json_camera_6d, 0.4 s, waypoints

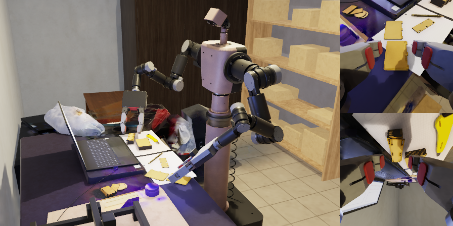R -227 109 2027, -6 91 -42, 100 2 -9, 76. L 30 288 1633, -65 56 51, 43 -28 86, 92. Camera 859, 0 -94 -34
{"right": {"position": [-0.227, 0.109, 2.027], "rotation": [0.079, 0.423, 0.903, 0.995, 0.017, -0.095], "gripper": 0.076}, "left": {"position": [0.030, 0.288, 1.633], "rotation": [-0.622, -0.780, 0.062, 0.435, -0.279, 0.856], "gripper": 0.092}}

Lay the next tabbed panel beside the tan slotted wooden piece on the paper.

{"right": {"position": [-0.227, 0.109, 2.027], "rotation": [0.079, 0.423, 0.903, 0.995, 0.017, -0.095], "gripper": 0.075}, "left": {"position": [0.026, 0.253, 1.633], "rotation": [-0.618, -0.782, 0.077, 0.458, -0.278, 0.845], "gripper": 0.092}}
